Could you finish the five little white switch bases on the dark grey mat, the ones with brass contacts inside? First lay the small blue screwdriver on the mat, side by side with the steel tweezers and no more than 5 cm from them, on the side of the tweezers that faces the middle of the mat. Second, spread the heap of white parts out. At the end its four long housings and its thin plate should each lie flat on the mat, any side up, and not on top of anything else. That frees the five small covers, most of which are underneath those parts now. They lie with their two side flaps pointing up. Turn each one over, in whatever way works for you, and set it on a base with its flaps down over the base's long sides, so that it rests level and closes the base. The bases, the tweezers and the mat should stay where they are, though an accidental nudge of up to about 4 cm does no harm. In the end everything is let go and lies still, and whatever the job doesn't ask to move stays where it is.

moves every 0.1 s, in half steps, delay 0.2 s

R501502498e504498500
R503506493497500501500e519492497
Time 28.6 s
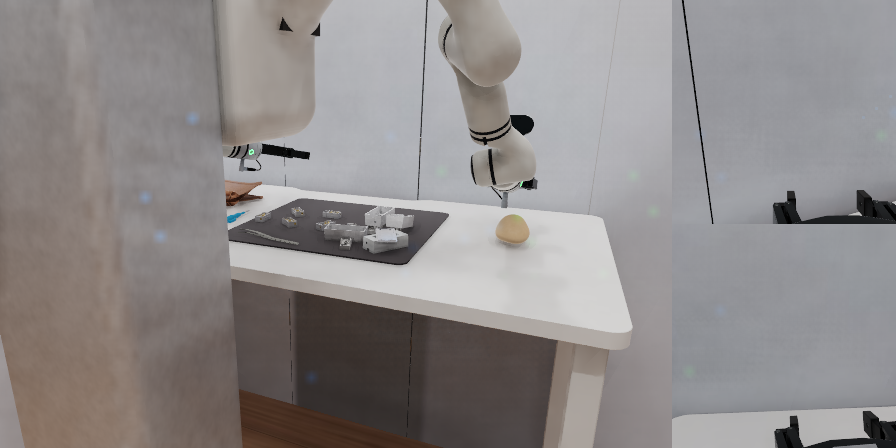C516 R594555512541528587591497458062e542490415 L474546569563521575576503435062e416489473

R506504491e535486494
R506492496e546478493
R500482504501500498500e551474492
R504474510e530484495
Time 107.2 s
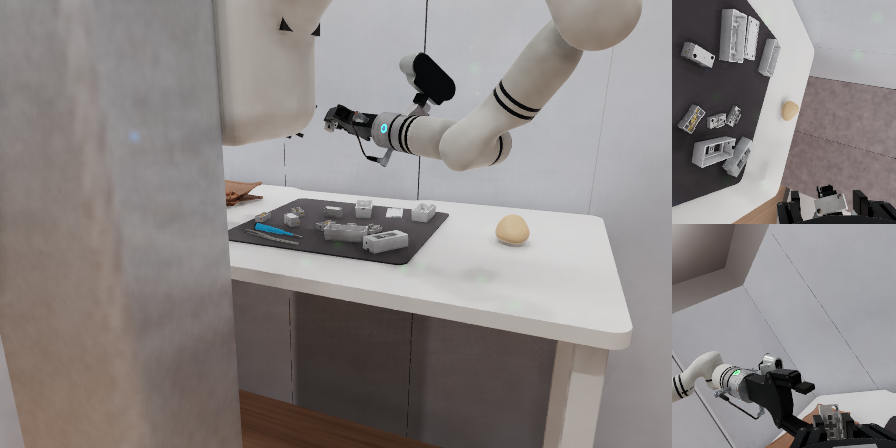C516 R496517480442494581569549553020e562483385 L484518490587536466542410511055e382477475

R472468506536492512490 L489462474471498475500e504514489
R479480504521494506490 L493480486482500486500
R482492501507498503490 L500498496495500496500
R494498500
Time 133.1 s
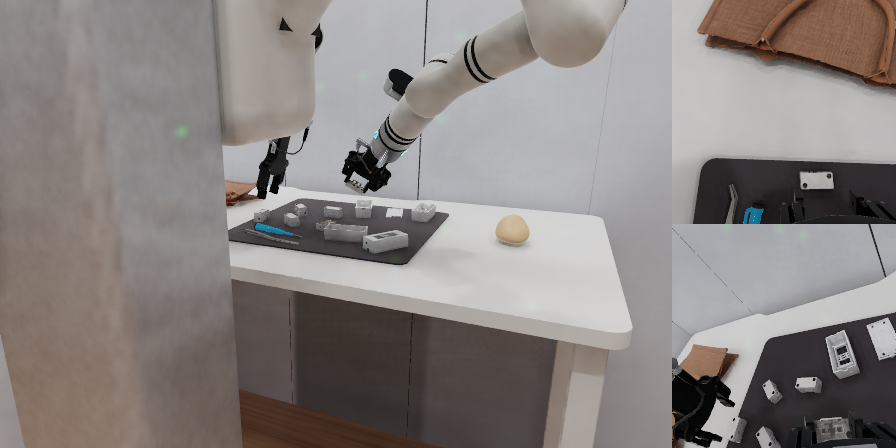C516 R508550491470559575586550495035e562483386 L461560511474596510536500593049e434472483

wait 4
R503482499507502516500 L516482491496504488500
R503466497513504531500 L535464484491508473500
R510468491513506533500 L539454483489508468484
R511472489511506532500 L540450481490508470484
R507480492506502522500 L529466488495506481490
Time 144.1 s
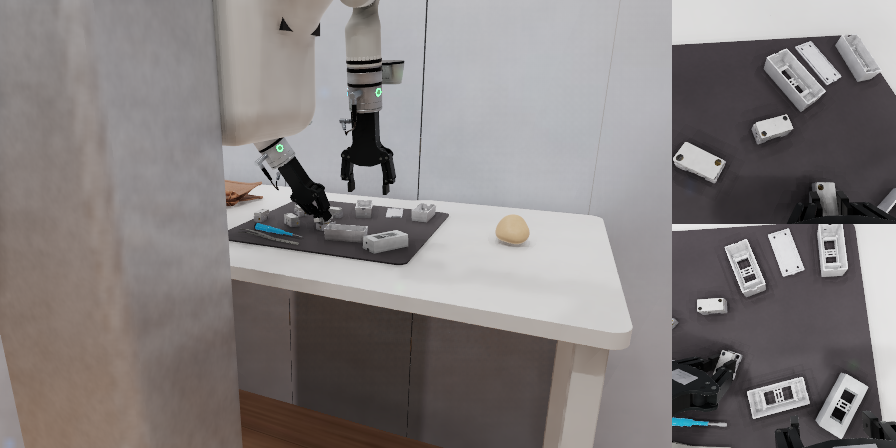C516 R513549470507599512591499458061e551440441 L492570497552585512565470430020e400492467

L507498494
L506500496
L504500495e503494510
L503500497e502494512
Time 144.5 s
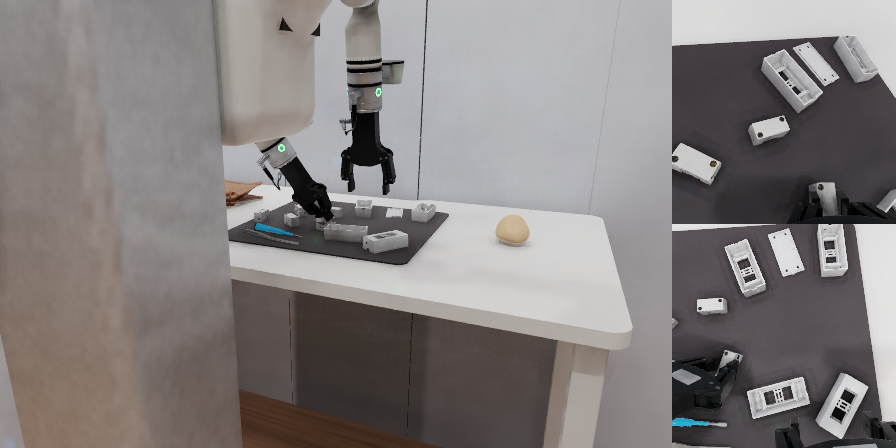C516 R513549470507599512591499458061e551440441 L493570497552584512565470430020e400492466

L504498501
L504498500500500500505
hold
L503500499500500500514
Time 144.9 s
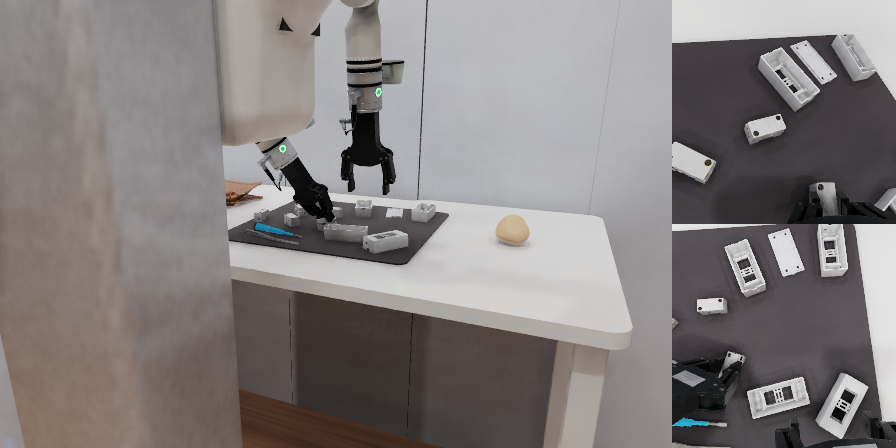C516 R513549470507599512591499458061e551440441 L494570496552584512565470430020e401492467

L503500499500500500510
L501486498500500500506
L500472500
L490454492
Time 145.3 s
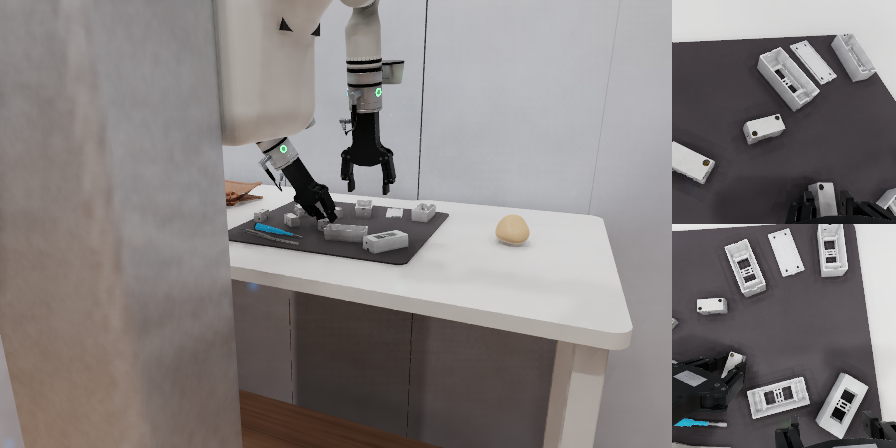C516 R513549470507599512591499458061e551440441 L494570495552585512565470430030e400492467

L478446478
L478422478502500501532
L482402486502500501532
L494434498503500499521
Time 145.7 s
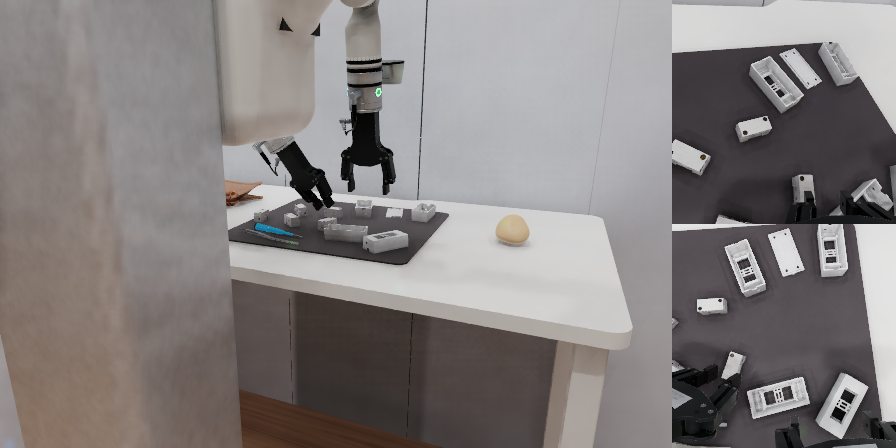C516 R513549470507599512591499458061e551440441 L491558491551585511566470431041e397490468

L497480501502500501505
hold
hold
hold
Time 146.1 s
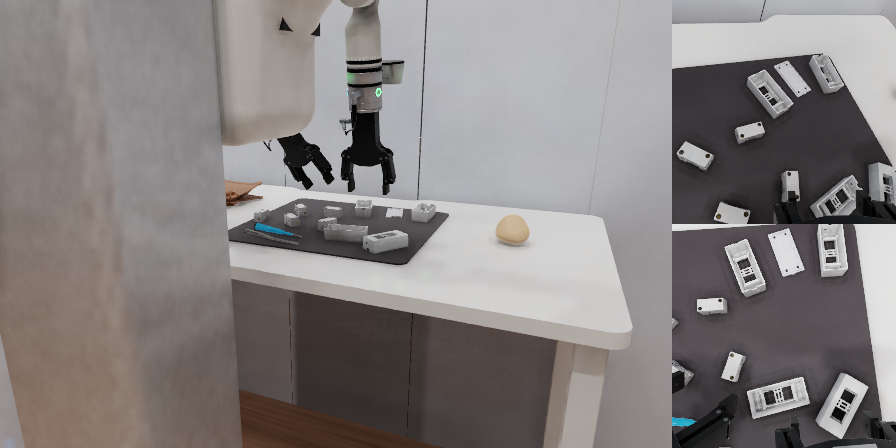C516 R513549470507599512591499458061e551440441 L490550491551585512566470431061e395489470

hold
hold
hold
hold
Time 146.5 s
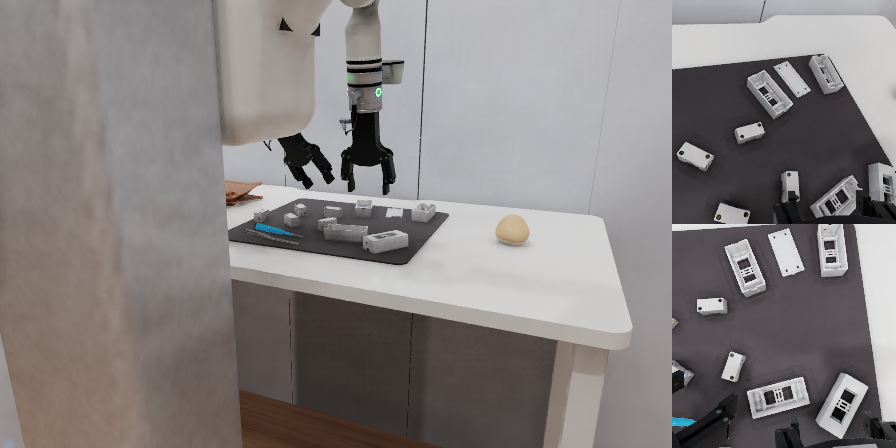C516 R513549470507599512591499458061e551440441 L490550491551585512565470430061e395489470

hold
hold
hold
hold
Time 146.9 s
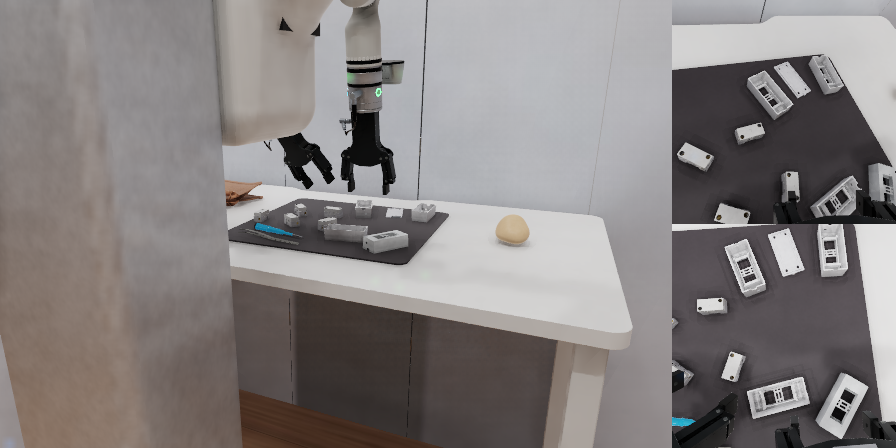C516 R513549470507599512591499458061e551440441 L490550491551585512566470430061e395489470

hold
hold
hold
hold
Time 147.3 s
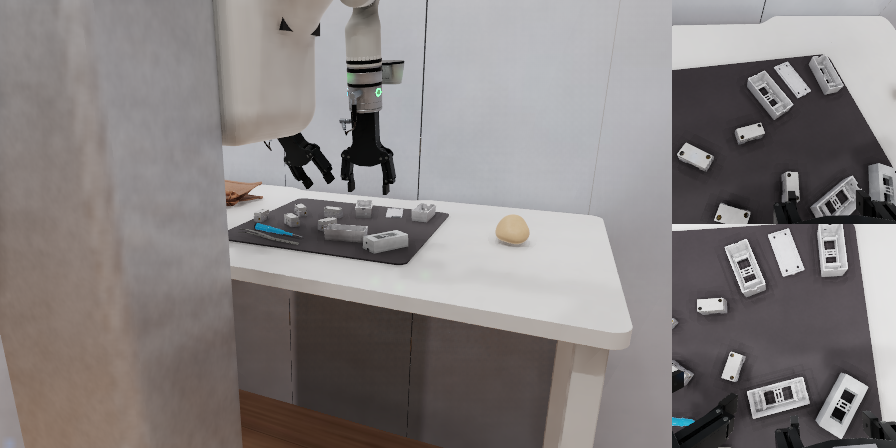C516 R513549470507599512591499458061e551440441 L490550491552585513566470430061e395489470

done
